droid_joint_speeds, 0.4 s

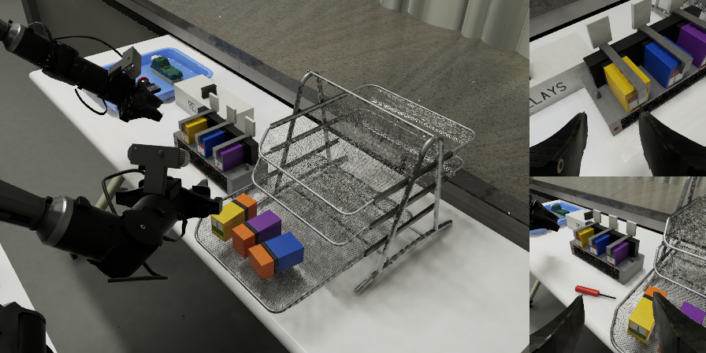R joints -17 71 -26 -81 -57 50, 302 -202 195, 72 62 -30, 66 -75 4, 54. L joints -15 100 -52 55 -10 -44, 430 144 126, 74 -33 -59, -47 -87 -10, 45. Camera 4 -789 704, 49 63 -61, 79 -61 1

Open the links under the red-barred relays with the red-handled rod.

[0.02, 0.00, 0.00, 0.01, 0.01, 0.00, 0.46, 0.00, 0.09, 0.02, 0.61, -0.61, -0.17, 0.55]
